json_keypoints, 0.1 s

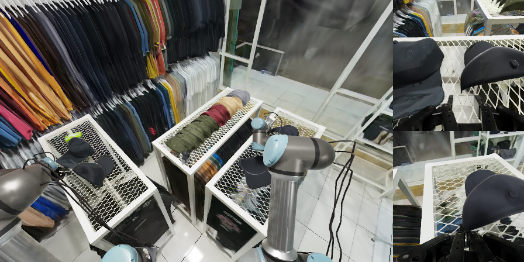R 800 -415 49, 44 -53 -72, -79 -61 -4, 6. L 440 891 51, 55 -40 -73, -63 -77 -6, 40. Camera -61 62 955, 69 4 -72, 4 -100 -2
{"right": {"points": [746.6, -350.9, 136.1, 809.8, -406.9, 49.9, 789.3, -422.5, 48.8]}, "left": {"points": [373.7, 939.5, 138.8, 420.9, 868.2, 49.3, 459.0, 914.8, 52.6]}}

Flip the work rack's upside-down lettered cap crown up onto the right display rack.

{"right": {"points": [746.7, -348.8, 113.2, 807.3, -407.6, 27.4, 791.2, -419.7, 26.6]}, "left": {"points": [399.0, 918.6, 114.6, 446.5, 847.6, 25.2, 484.2, 893.8, 28.5]}}
